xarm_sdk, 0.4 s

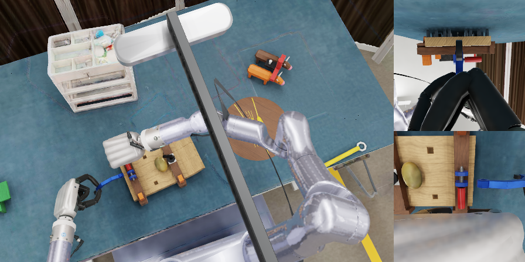R 383 128 94, 1 -1 -100, -8 100 -1, 24, tips -13 98 111, -31 115 141, -31 74 86, -43 74 67, -58 71 57. L 329 224 74, 10 -96 -26, 100 9 2, 8, tips 17 99 108, 43 104 136, 34 77 77, 47 83 63, 62 81 51. Camera -24 59 1262, 33 -12 -94, -35 -94 0
right.set_servo_cartesian([382.5, 128.4, 94.3, -179.4, 0.3, -175.5])
right.set_gripper_position(212)
right.move_thumb(-12.7, 97.8, 111.2)
right.move_index(-31.4, 114.8, 140.8)
right.move_middle(-31.2, 74.1, 86.2)
right.move_ring(-42.6, 74.2, 67.1)
right.move_little(-58.4, 71.2, 57.1)
left.set_servo_cartesian([329.5, 224.2, 73.7, 175.5, 75.0, 91.1])
left.set_gripper_position(71)
left.move_thumb(16.5, 98.9, 108.5)
left.move_index(42.5, 104.3, 136.5)
left.move_middle(33.7, 76.9, 77.0)
left.move_ring(46.7, 83.5, 62.6)
left.move_little(61.6, 80.7, 51.3)

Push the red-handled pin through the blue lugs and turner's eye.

right.set_servo_cartesian([380.7, 130.9, 94.2, -179.6, 0.0, -175.1])
right.set_gripper_position(263)
right.move_thumb(-12.5, 98.1, 110.3)
right.move_index(-31.4, 114.6, 140.8)
right.move_middle(-31.2, 74.1, 86.0)
left.set_servo_cartesian([329.6, 224.4, 73.8, 175.5, 75.0, 91.1])
left.set_gripper_position(0)
left.move_thumb(16.6, 98.9, 108.6)
left.move_index(42.6, 104.5, 136.6)
